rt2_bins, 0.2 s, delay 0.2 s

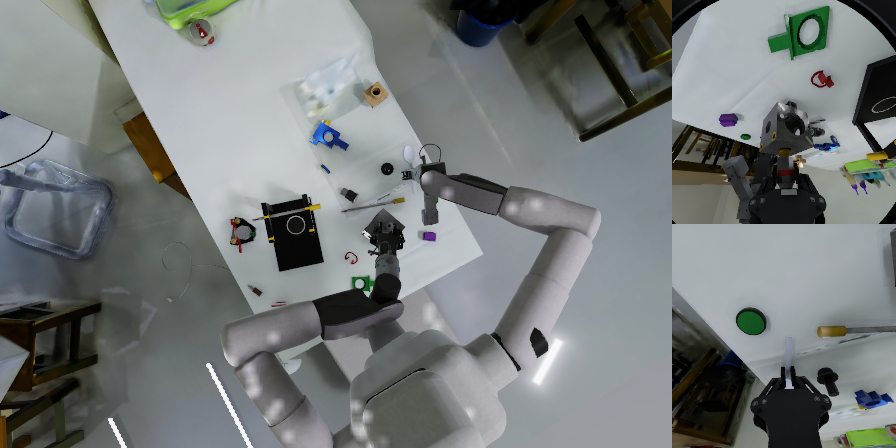R 425 -350 15, 26 -11 -96, 40 92 1, 8. L 325 -174 140, 49 -43 -76, 68 73 3, 30. Camera 352 -34 1318, 5 -2 -100, -55 -84 -1

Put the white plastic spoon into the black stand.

0 128 128 128 128 128 128 255 128 128 128 128 128 128 255
